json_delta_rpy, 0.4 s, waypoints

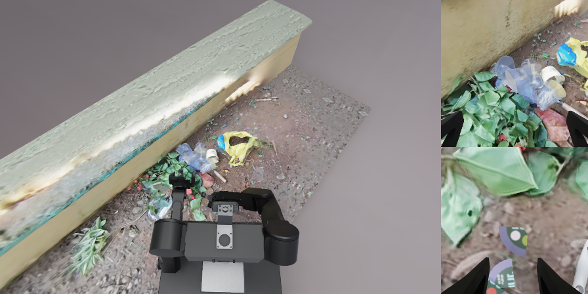R 351 74 67, 8 38 -92, 96 -27 -2, 45. L 439 238 325, 92 1 -38, 0 -100 -4, 99. Camera -165 29 1596, 53 0 -85, 3 -100 2

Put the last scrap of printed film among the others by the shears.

{"right": {"position": {"x": 58.1, "y": -152.0, "z": -24.2}, "rotation": {"roll": -8.2, "pitch": 0.2, "yaw": 14.7}, "grip": 0.46}}
